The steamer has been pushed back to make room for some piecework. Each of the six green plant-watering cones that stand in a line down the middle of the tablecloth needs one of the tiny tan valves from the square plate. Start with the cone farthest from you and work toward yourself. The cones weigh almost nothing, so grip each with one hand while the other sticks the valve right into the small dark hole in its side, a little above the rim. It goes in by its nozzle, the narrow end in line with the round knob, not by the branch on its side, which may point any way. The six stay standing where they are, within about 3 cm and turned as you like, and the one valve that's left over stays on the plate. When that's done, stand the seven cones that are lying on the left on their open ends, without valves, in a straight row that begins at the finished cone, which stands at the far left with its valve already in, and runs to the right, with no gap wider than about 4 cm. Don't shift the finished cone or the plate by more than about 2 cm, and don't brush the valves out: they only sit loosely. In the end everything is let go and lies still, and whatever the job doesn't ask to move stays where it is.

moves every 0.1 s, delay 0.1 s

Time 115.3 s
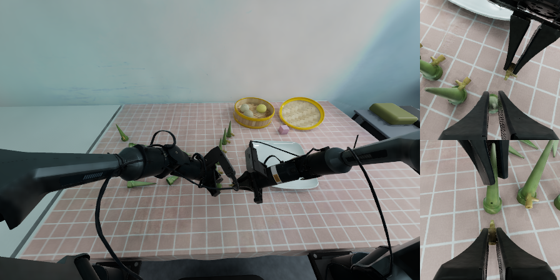C547 R520618309424564507509500600007 L509610312557580521536499407009

R493501498499497501494
R495499497
R496498497
R497498497
R497498497
R497498497
R497499497
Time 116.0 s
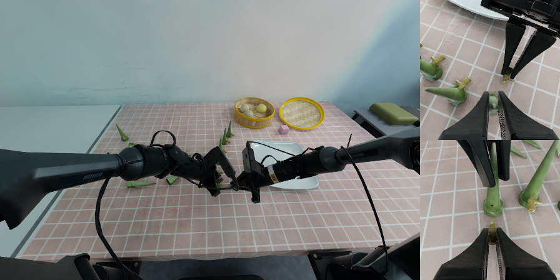C547 R519619310424565506508500600007 L509610312557580521536499407009

R498499498
R498499499
hold
hold
hold
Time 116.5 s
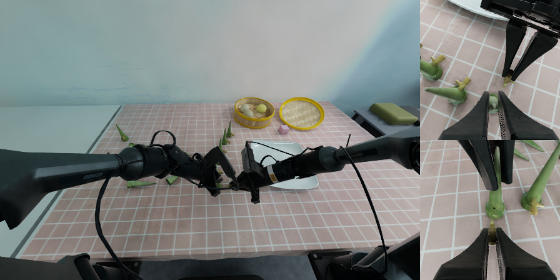C547 R518619309423564505507501600007 L509610312557580521536499407009

hold
R496501500
R493501500
R491501500
R492501502
R493501505
R495502507
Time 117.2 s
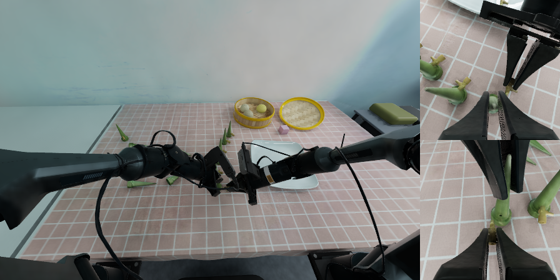C547 R515619307423563502503501600007 L509610312557580521536499407009

R496502507500503499494
R498502506500503499494
R499502506500503499493
R500502506501503499494
R500502505501503499494
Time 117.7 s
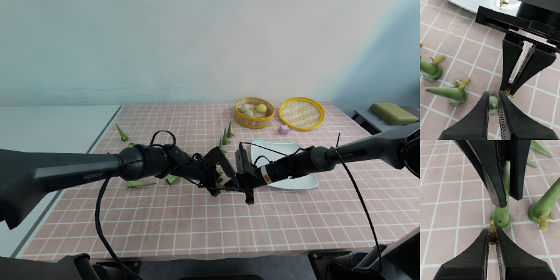C547 R513619308423563502503501600007 L509610312557580521536499407009

R501501505
R502501505
R502502504
R502502505
R502501504
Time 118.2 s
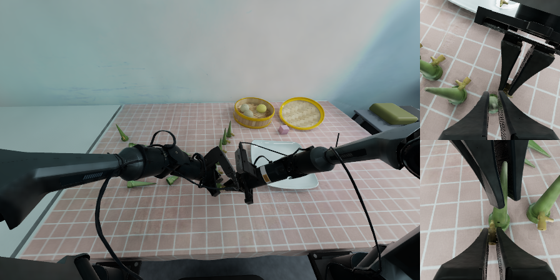C547 R512619309423563503505501600007 L509610312557580521536499407009

R501501502
hold
hold
hold
hold
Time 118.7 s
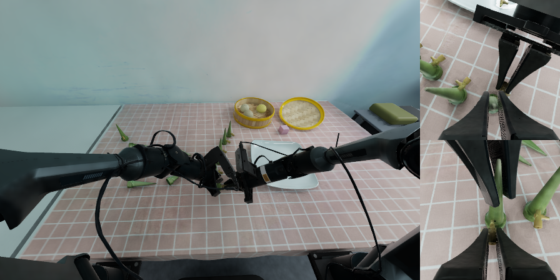C547 R513620309423564505506500600007 L509610312557580521536499407009

R500500500
R500500501
hold
R500500502
R499500502
R499500502
R499500502
R499500503
R499500503
R499500503
R499500503
R499500503
R499500502
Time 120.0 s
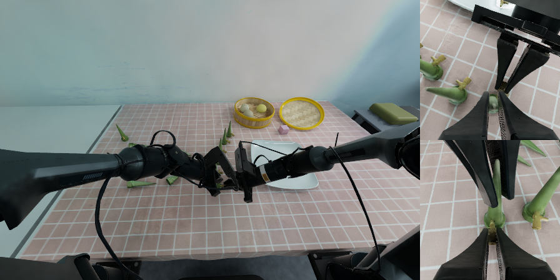C547 R513620310423564505506500600007 L508610312557580521536500407009

R499500502
hold
hold
hold
hold
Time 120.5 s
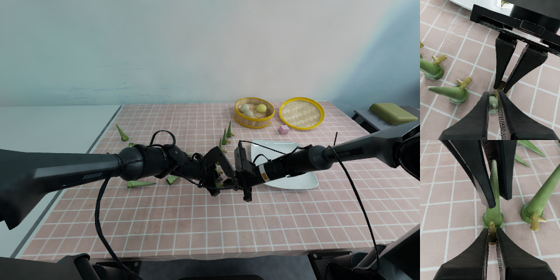C547 R512620311423564504506500600007 L508610312557580522536500407009

hold
R500500499499501500494
R499500499499503500494
R498500498500505500494
R498500497500508500494
R498500498500510500494
R498500498501509499494
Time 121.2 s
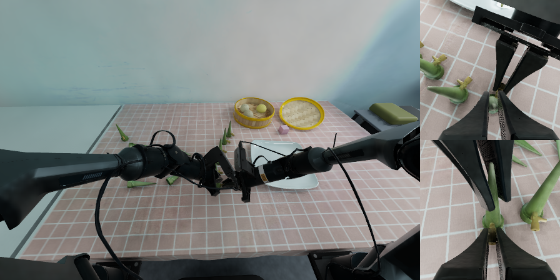C547 R511620311423563508512502599007 L508610312557580522536500407009

R498500498501506499494
R499500499501503499494
hold
hold
hold
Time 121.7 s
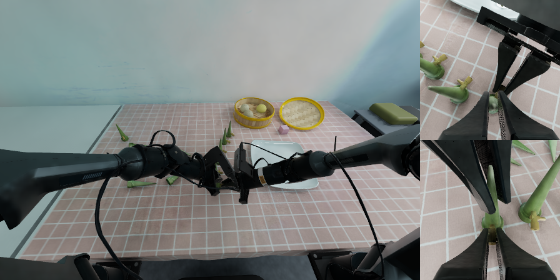C547 R511620311424564513518502598007 L508610312556580522536500407009

hold
hold
hold
hold
hold
